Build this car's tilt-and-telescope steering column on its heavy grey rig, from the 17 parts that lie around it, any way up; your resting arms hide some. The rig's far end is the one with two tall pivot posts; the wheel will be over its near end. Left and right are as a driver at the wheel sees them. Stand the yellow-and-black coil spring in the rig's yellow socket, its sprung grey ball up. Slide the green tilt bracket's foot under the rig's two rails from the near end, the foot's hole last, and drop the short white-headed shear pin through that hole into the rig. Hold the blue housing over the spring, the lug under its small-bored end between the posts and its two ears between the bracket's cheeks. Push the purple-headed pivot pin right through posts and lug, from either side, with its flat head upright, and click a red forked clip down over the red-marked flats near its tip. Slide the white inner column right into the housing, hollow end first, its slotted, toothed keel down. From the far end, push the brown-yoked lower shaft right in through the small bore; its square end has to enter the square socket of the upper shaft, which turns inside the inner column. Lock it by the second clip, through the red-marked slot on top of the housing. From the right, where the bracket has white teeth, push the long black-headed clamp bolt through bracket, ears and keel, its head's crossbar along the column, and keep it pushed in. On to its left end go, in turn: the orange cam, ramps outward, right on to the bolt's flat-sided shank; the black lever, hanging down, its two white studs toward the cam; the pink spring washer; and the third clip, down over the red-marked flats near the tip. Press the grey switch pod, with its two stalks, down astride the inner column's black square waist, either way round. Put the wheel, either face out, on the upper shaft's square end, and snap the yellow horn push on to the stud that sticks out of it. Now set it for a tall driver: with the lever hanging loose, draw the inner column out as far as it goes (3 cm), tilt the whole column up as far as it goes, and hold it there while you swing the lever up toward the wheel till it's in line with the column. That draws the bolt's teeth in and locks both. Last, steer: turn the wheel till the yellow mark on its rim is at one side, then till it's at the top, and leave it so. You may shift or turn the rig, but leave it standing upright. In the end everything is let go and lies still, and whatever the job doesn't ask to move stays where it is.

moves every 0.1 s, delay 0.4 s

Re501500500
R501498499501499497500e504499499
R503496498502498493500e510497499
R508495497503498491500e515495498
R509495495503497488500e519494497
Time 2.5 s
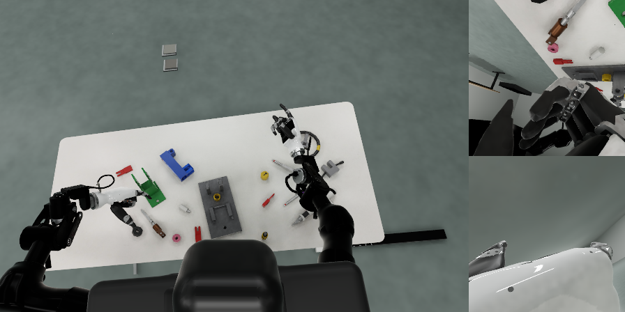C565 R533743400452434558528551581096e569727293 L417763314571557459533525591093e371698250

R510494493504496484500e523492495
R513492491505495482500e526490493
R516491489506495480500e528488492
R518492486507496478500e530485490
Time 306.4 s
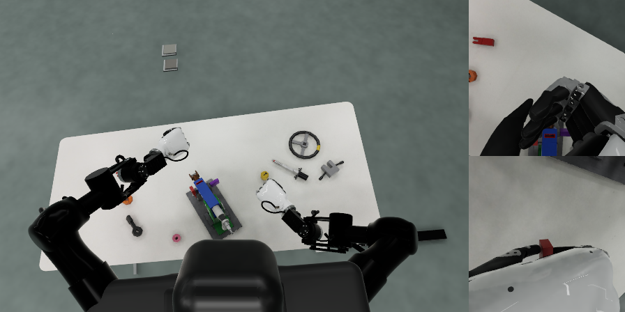C565 R523780332480596519430473566011e599706283 L444747366488596527582494557042e396675283

R485490539492509503494e478498521
R477484539491510506494e474496522
R469478536490509508494e472495523
R461472530488508511494e470493522
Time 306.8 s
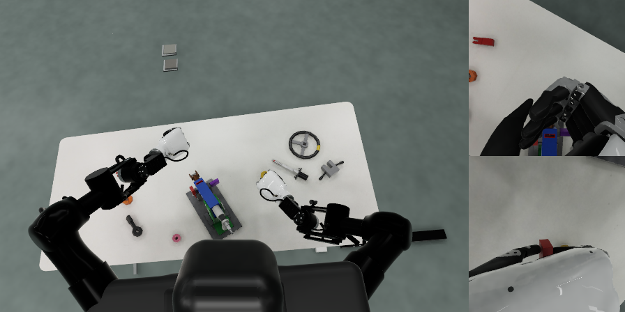C565 R523781343482598513438479575011e594706287 L444747366488596527582494557042e396675283

R454466524487507513494e469491520
R450462517487504515494e469490518
R448460510488502516494e471489515
R452460505489501515494e473489512
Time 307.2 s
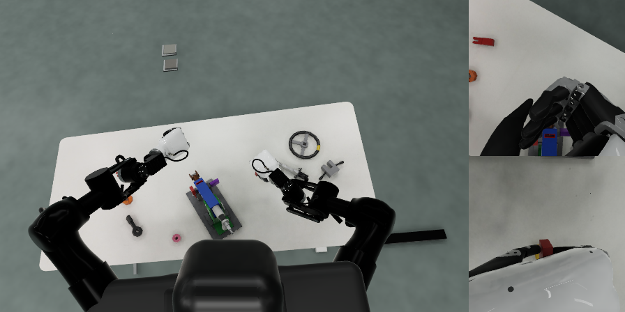C565 R513773357472596499452486587011e584704296 L444747366488596527582494557042e396675283

R457464501490500513494e477490509
R467471499493500510494e482493506
R479482498496499506494e489496504
R491493499e495498502
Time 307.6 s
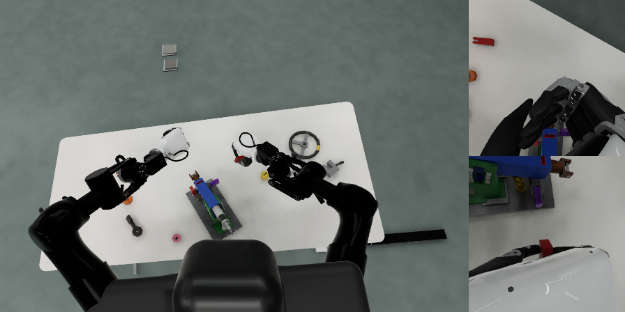C565 R493758362451585484459494591011e574700302 L444747366488596527582494557042e396675283

R497498499
R498499499
R498499499
R498499499
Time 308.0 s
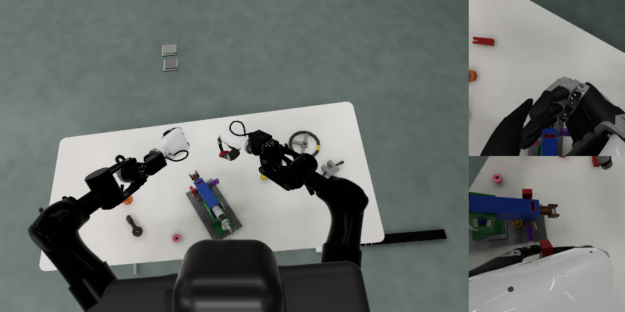C565 R484750362443579478459496591011e569698304 L444747366488596527582494557042e396675283

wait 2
R490504494495501505494e497508500
R466511481483505519494e491528498
R445516470469510534494e484549493
R442515470462514541494e479560486
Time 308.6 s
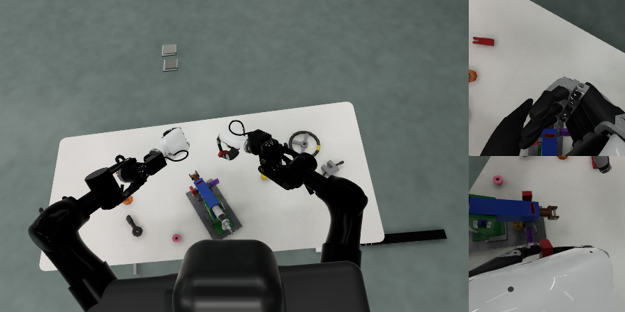C565 R484750362442579478459496591010e567701304 L444747366488596527582494557042e396675283

R456512480464517537494e480556481
R475510490475513524494e486538484
R491506496489505510494e493516493
R498501500497501502494
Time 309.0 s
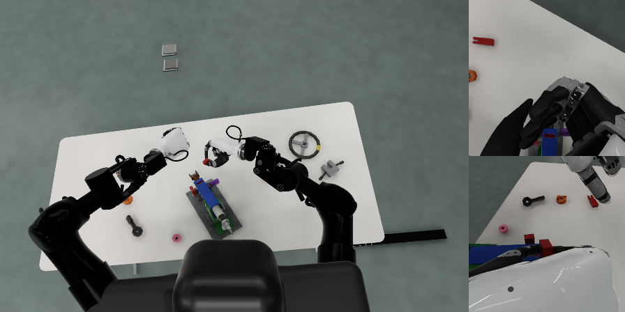C565 R465753353413535466469515594010e563712302 L444747366488596527582494557042e396675283

hold
hold
hold
hold
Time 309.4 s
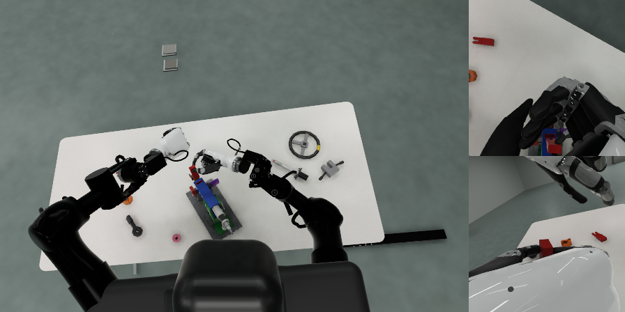C565 R459755351405509471475530592010e559724298 L444747366488596527582494557042e396675283

R500502499
R501504499501499500494
R502505498
R502506498
R501506498
R502507498
R502508498
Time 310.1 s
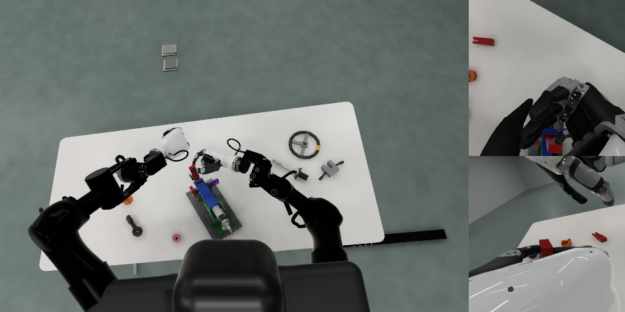C565 R459756351405509471474529592010e559724298 L444747366488596527582494557042e396675283

R502509498e501497502
R502509498e501496502
R503507500
R502506500
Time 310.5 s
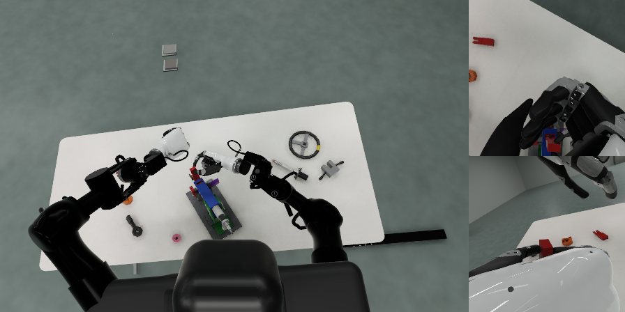C565 R459758350405509470474529592010e559725297 L444747366488596527582494557042e396675283

R502506500
R502506499
R501504499
R501503499
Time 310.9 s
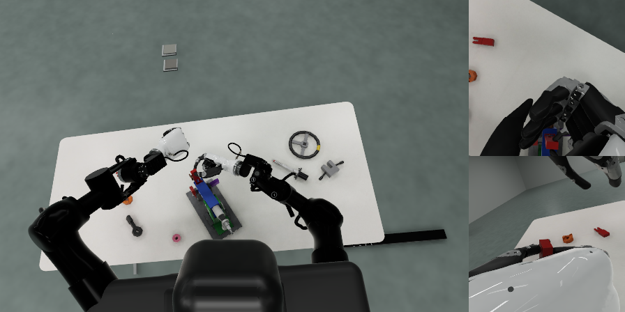C565 R459760349405508470474529592010e559724297 L444747366488596527582494557042e396675283

R501503499
R501504499
R501504499
R500504499e501495503
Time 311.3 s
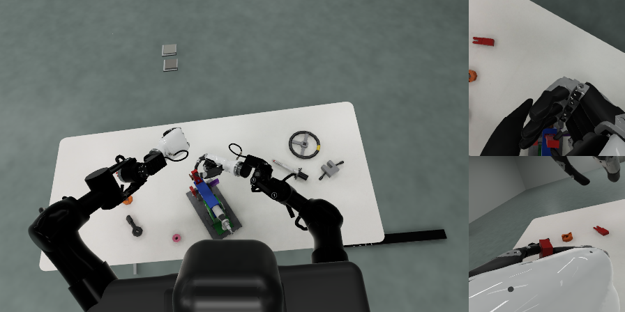C565 R460761349405509471474529592010e559724297 L444747366488596527582494557042e396675283

R500503499e501495503
R502503499
R502504499
R502506499
R502507498
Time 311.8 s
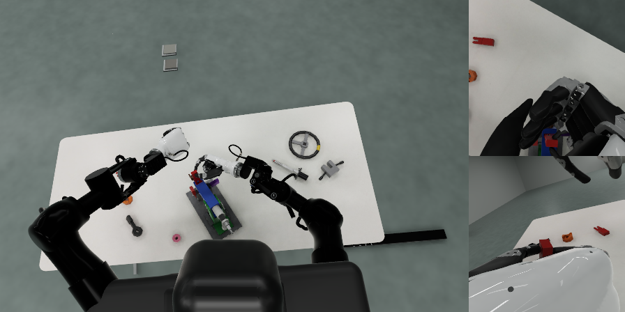C565 R459762349405508471474529592010e559724297 L444747366488596527582494557042e396675283

R500500500500500500494
hold
hold
hold
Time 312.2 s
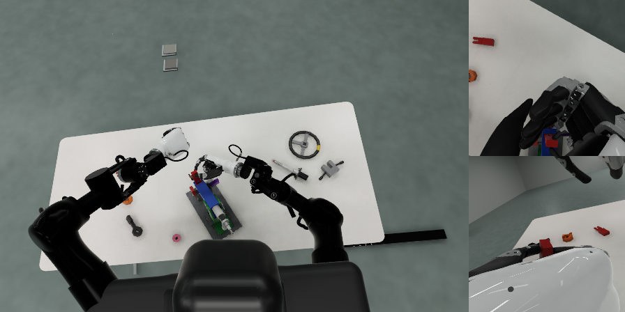C565 R460762349405508471474529592010e559724298 L444747366488596527582494557042e396675283

hold
R500499500
R500497501
R501497501
R502497500501499499494
R502500500
R501501500
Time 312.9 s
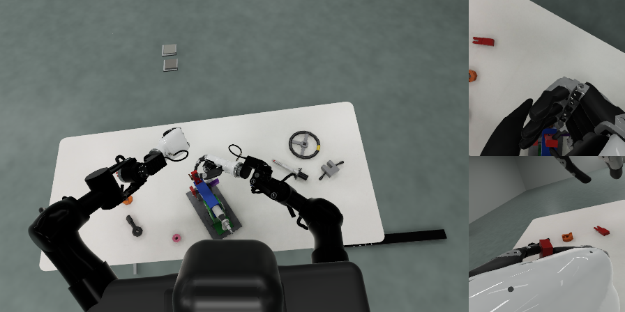C565 R459762349405508471474529592010e560724298 L444747366488596527582494557042e396675283

R501502500
R501502500
R501503499
R501503499
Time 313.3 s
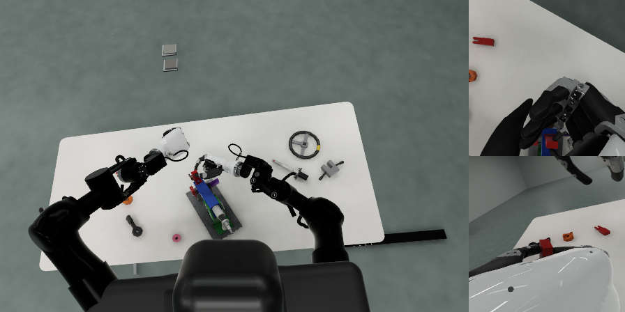C565 R460762349405509470474529592010e560723298 L444747366488596527582494557042e396675283

R501503499e500496502
R501503499e500495503
R500500500500500500494
hold
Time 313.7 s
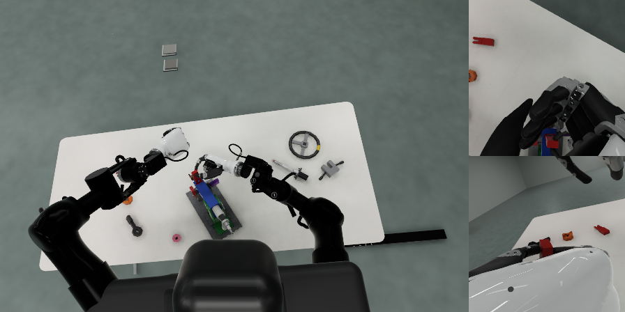C565 R460762349405509470474528592010e560723298 L444747366488596527582494557042e396675283

hold
hold
hold
R500499500
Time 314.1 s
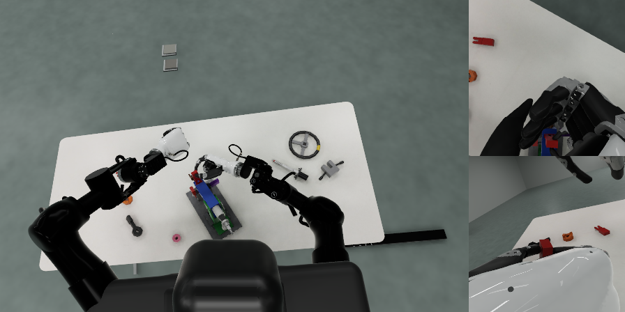C565 R460762349405508470474529592010e560722299 L444747366488596527582494557042e396675283

R500497501
R500497502501499500494
R500498503
R500501502
R499502499
R499502499
R499502499
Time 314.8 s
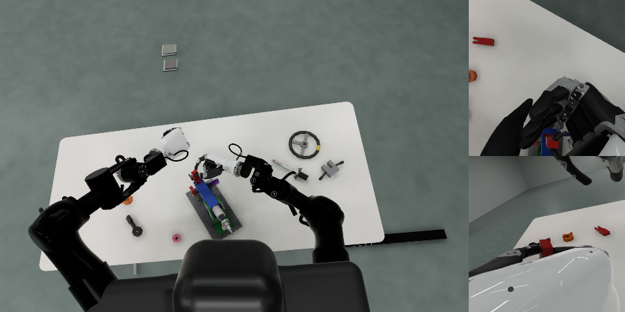C565 R460761350405509470473528592010e560722299 L444747366488596527582494557042e396675283

R500502498
R500503498
R501503499
R501503500e499496502
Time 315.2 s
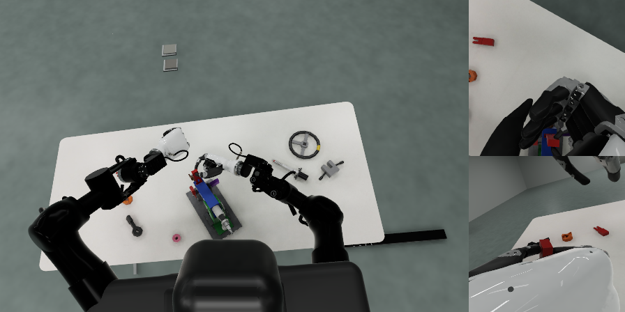C565 R460762350405508470473528592010e559722299 L444747366488596527582494557042e396675283

R501504499e499496502
R500500500500500500494
hold
hold
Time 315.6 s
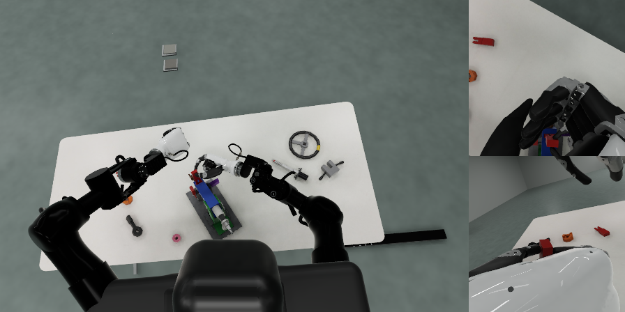C565 R459762349405507469472528592010e559722299 L444747366488596527582494557042e396675283

hold
hold
R500499501
R500497501
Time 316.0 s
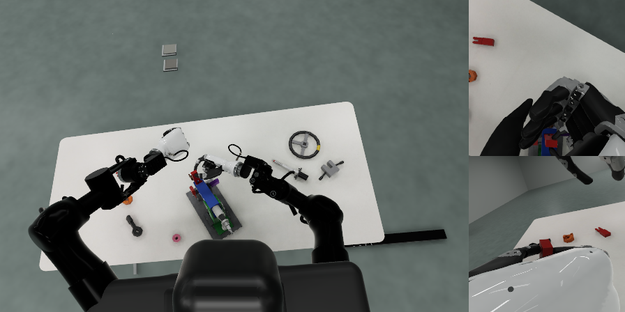C565 R459762349405507469472528592010e559721299 L444747366488596527582494557042e396675283

R501497500501499499494
R503496499
R502499499
R501501499
R500502499
R500502499
R500502499
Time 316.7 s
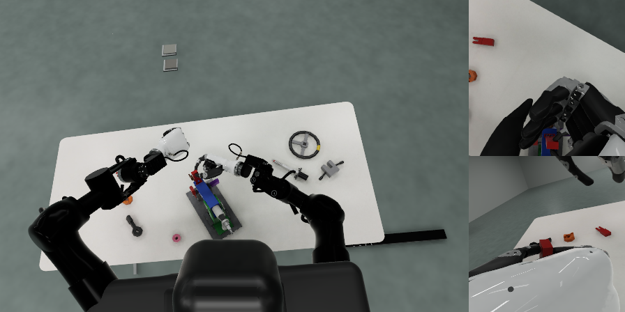C565 R460761349405508469472528592010e560720300 L444747366488596527582494557043e396675283

R500502498
R500503498
R500503498e499496502
R500504498e499496502
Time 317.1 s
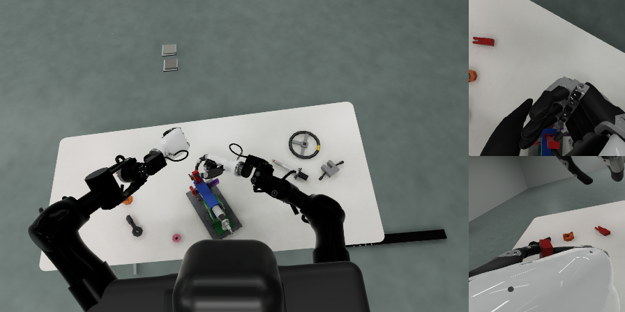C565 R460762349405509469472528592010e560720300 L444747366488596527582494557043e396675283

R500500500500500500494
hold
hold
hold
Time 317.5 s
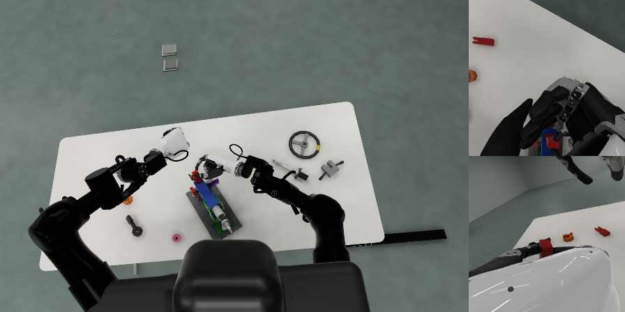C565 R460762349405508469472527592010e560720300 L444747366488596527582494557043e396675283

R500499500
R500498500
R498498500500498500494
R497499499
R497500499
R498500499
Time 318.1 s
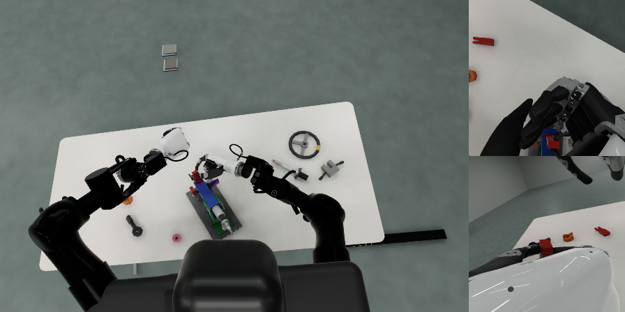C565 R461762349405508469473528592010e560719300 L444747366488596527582494557043e396675283

hold
R498500499
R498501498
R499501498
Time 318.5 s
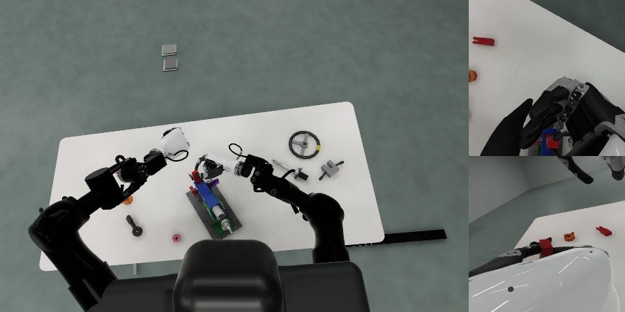C565 R460762349406508468471528592010e559719300 L444747366488596527582494557043e396675283

R500502499
R500502499
R500502499
R500502499
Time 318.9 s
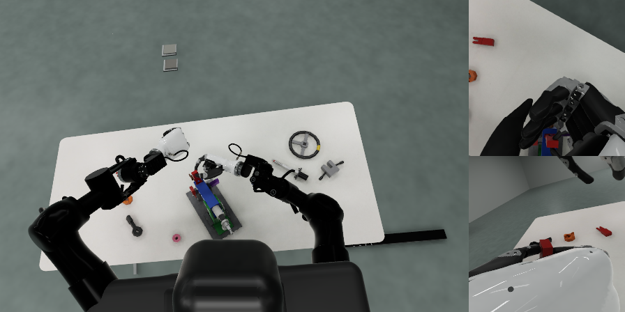C565 R460762349406508468471528592010e559719300 L444747366488596527582494557043e396675283

R500502499
R499502499
R500504498
R500504498
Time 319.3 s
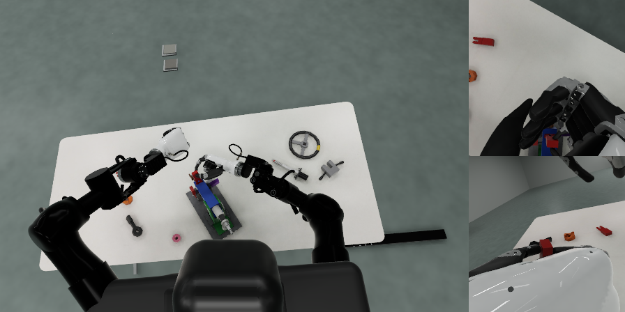C565 R460763349406508468471528592010e559719300 L444747366488596527582494557043e396675283

R500503499e498497502
Re498496502
hold
hold
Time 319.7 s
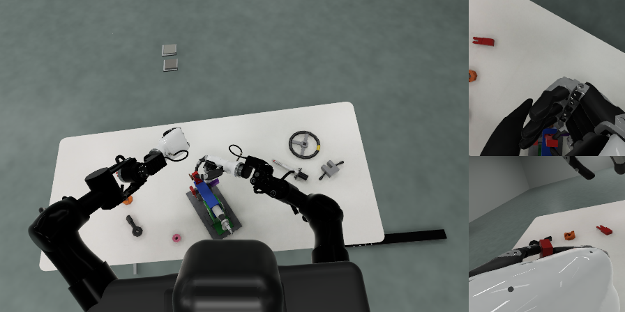C565 R460764348406508468471528592010e559719300 L444747366488596527582494557043e396675283

hold
hold
R500500500
R500501499
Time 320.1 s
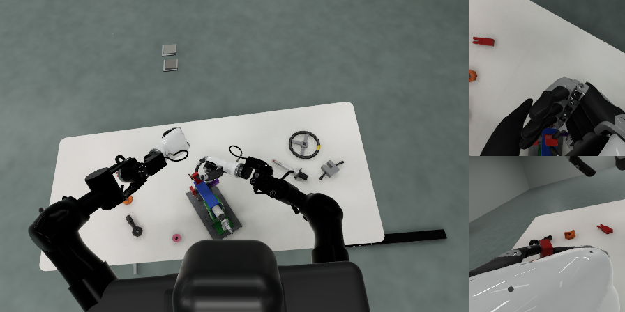C565 R460764348406508468471528592010e559719300 L444747366488596527582494557043e396675283

R500502499
R500503499
R501504499
R501504499
R501505498
R501505498
R501505498
R501506498
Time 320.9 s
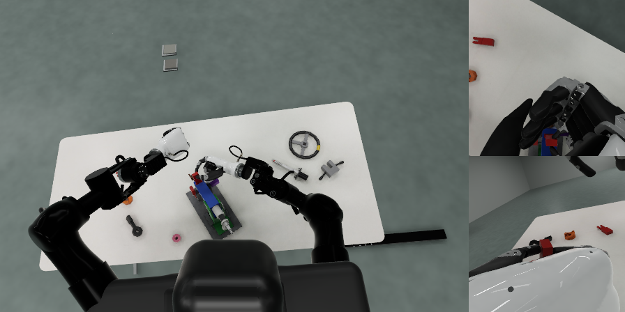C565 R460764348406507468471527592010e559719300 L444747366488596527582494557043e396675283

R501507498
R501507498
R501508498
R501508497
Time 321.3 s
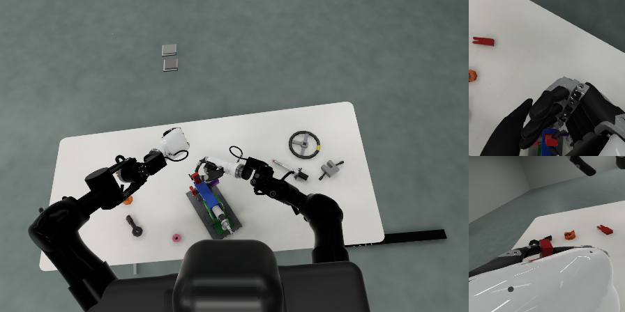C565 R460765348406507468471527592010e559720300 L444747366488596527582494557043e396675283

R501507498
R501507498
R501506498
R501505498
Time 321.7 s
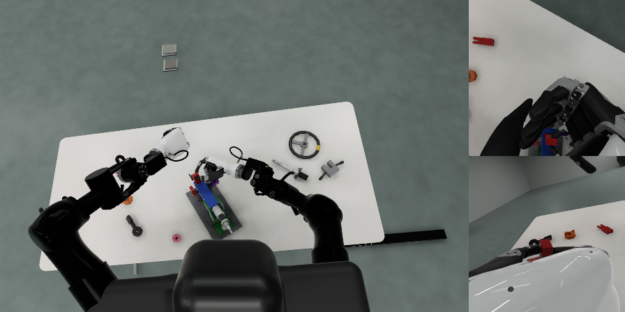C565 R460766348406507468471527592010e558720300 L444747366488596527582494557043e396675283

R501505498
R501505498
R501505498
R501505498
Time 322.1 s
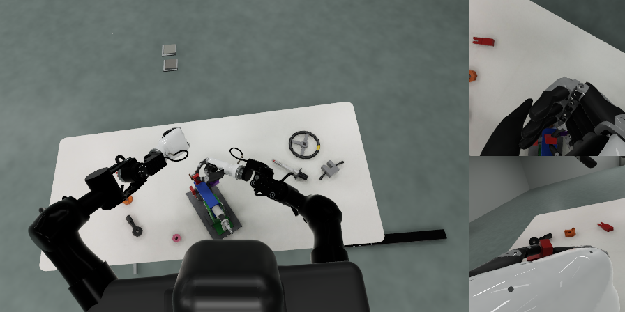C565 R461767347406507468471527592010e558720300 L444747366488596527582494557043e396675283

R501506498
R501506498
R501506498
R501506498
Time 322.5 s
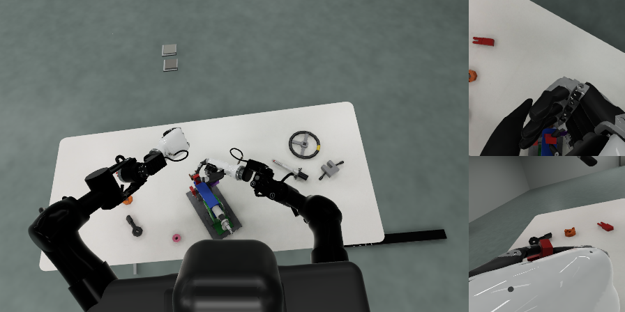C565 R461767347406507468471527592010e558721299 L444747366488596527582494557043e396675283

R501504498
R501502499e499496502
R501502499e498496502
R500502499
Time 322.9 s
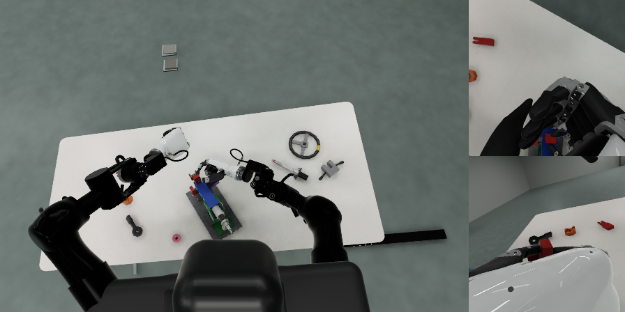C565 R461769347406508468471527592010e558721299 L444747366488596527582494557043e396675283

R500502499
R501502499
R501502499
R500502499
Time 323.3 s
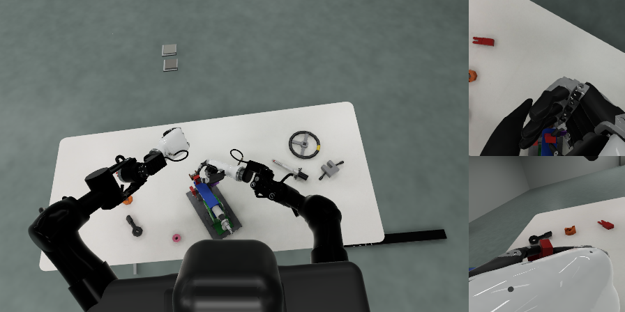C565 R461769347406507468471527592010e558720300 L444747366488596527582494557043e396675283

R500502499
R501502499500499500528
R501502499500499500528
R500501500500500500517
R498497501500500501505
R499498500
R499498500
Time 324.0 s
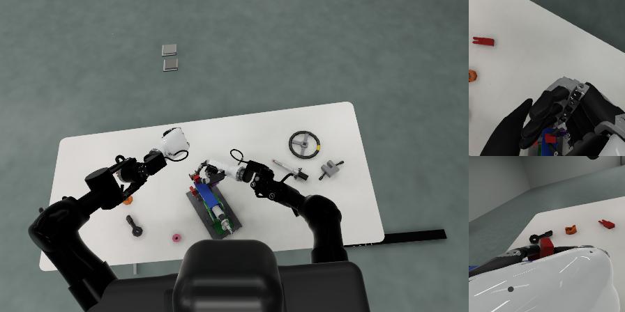C565 R462770346406508467470528591027e558721300 L444747366488596527582494557043e396675283

hold
R501487508
R502475515
R503461517501501500517
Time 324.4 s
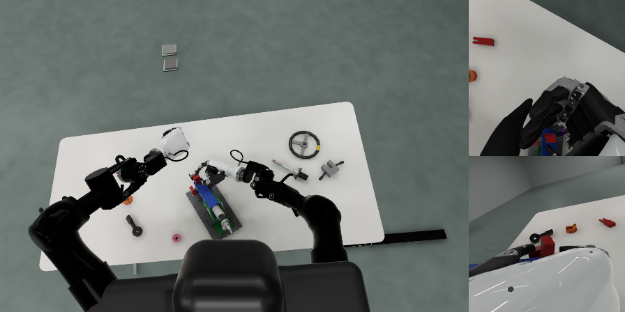C565 R461770346406508467470528591029e558720300 L444747366488596527582494557043e396675283

R503454513501501500517
R502470507501500500509
R502490504
hold
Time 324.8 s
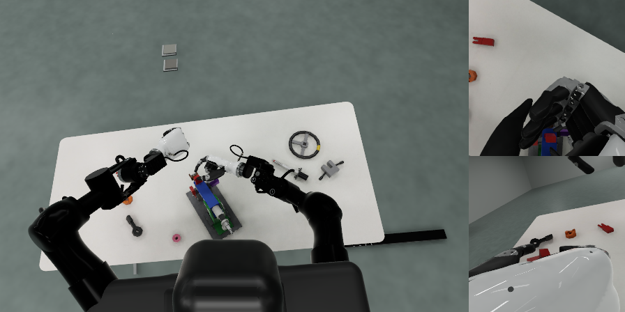C565 R461761350406508467470528591037e558716301 L444747366488596527582494557043e396675283

hold
R512510507500503496500e505500499
R544536523503510486500e518500497
R589565539506520473500e535500492
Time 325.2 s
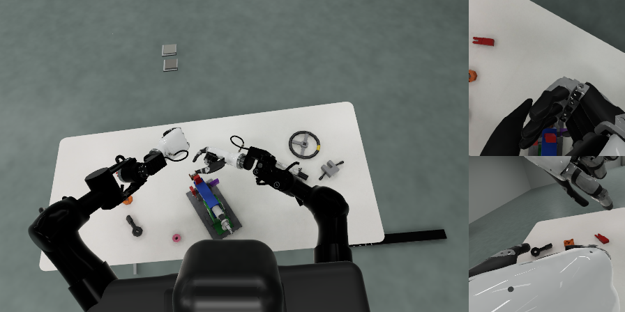C565 R462753352406508467470527591043e561712303 L444747366488596527582494557043e396675283

R632579544507527465500e548499486
R588547524504517479500e531499489
R602541517503518477500e533498486
R643546513506524467500e542495479
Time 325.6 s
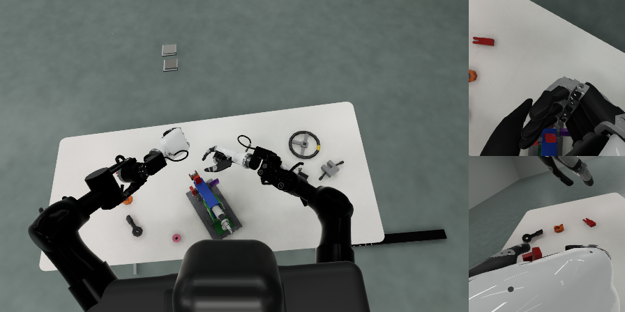C565 R480767361406529482490527596043e567711301 L444747366488596527582494557043e396675283

R609532507503518478500e532495484
R591518495502514482500e526494484
R599513491504516479500e527493482
R586510490503514484500e522493484
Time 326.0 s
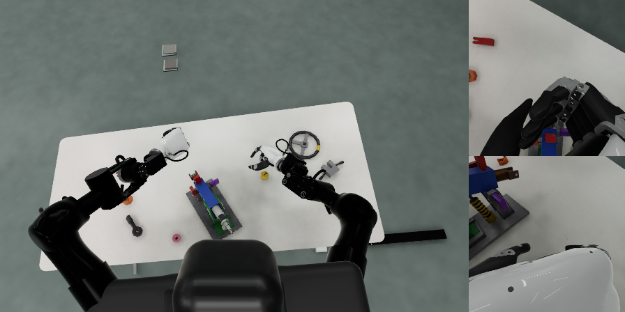C565 R531789370426566514531514594043e581710295 L444747366488596527582494557043e396675283

R532504494501505494500e509497493
R507502498
hold
hold
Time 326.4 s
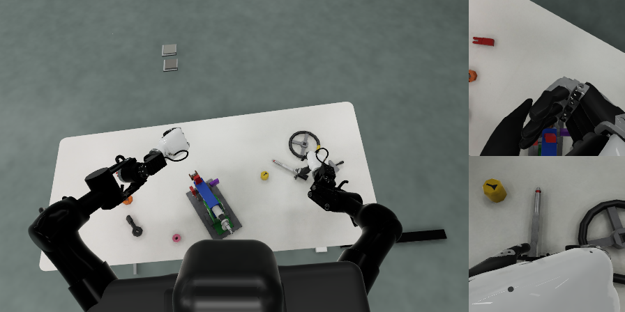C565 R566794368448580530551501586043e592708289 L444747366488596527582494557043e396675283

hold
R498504486
R497508474
R496514480
R494516491
R491514499
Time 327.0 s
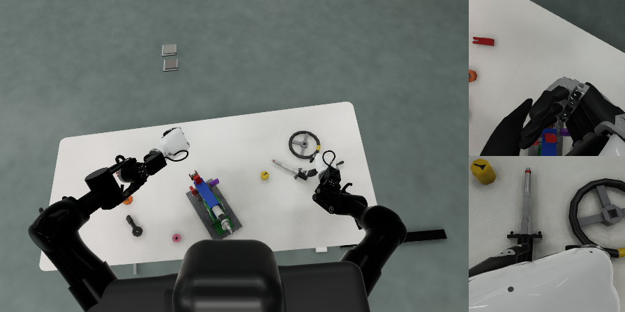C565 R567795366450581531551499586043e594708287 L444747366488596527582494557043e396675283

R493513501
R496508501499500500480
R498504500499500500480
R500501500500500500467
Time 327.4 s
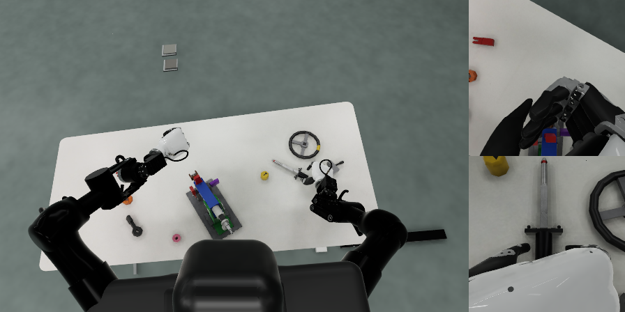C565 R564800361450581530552500586043e594710287 L444747366488596527582494557043e396675283

R500500500500500500476
R500500500500500500484
R500500500500500500484
R500500500500500500484
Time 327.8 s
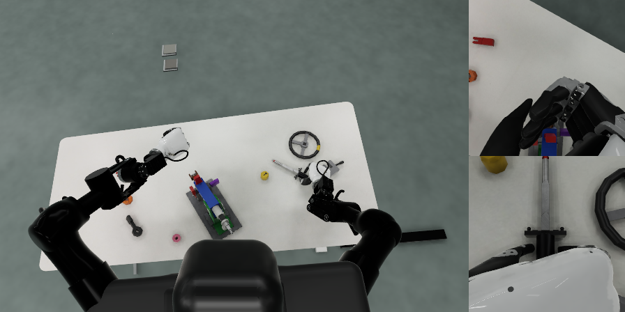C565 R563802361450581530552500586020e592712287 L444747366488596527582494557043e396675283

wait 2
R500488500
R500475500
R508462505
R513457507e513465497
R511472506e507476499
R504489504
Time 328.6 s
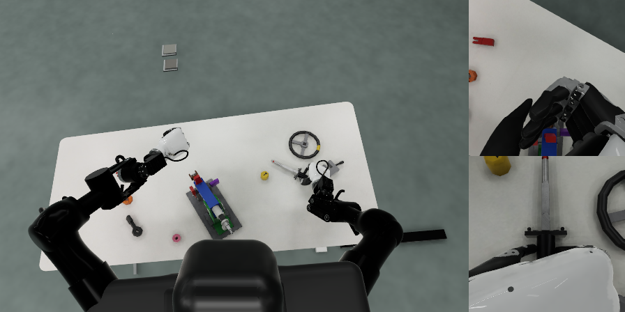C565 R563798360450582529551501586020e594708287 L444747366488596527582494557043e396675283

hold
hold
hold
R494499502500497500490e499499502
